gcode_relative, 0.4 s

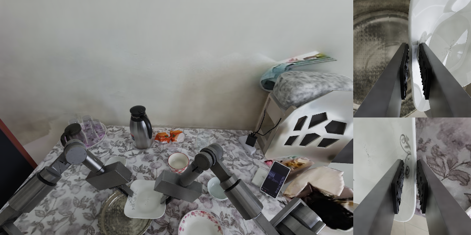R 412 50 76, 3 43 -90, -8 -90 -44, 13. L 444 210 77, -7 -49 -87, -7 -87 49, 10. Base. Camera 56 1 798, 80 0 -61, 0 -100 0

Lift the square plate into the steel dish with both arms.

T1 G91 G1 X-13.1 Y21.7 Z-1.0 A0.1 B0.2 C-0.7 S6.8
T2 G91 G1 X-11.4 Y21.4 Z-0.7 A-0.2 B-0.1 C-0.5 S3.4
